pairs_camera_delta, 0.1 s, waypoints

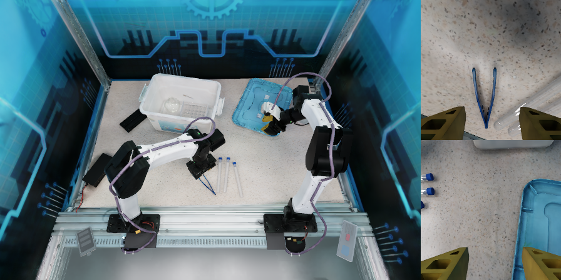R 231 -65 989, -68 23 70, 20 -85 48, 40. L -29 132 953, 6 54 84, 79 -54 29, 41. Camera 959, 0 -50 -87

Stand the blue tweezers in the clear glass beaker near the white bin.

R: position x=+0 y=+0 z=-1 rotation rx=+0.2 ry=-0.3 rz=-0.7 grip=-1 | L: position x=-5 y=+2 z=-2 rotation rx=-0.2 ry=-0.7 rz=+0.8 grip=-1
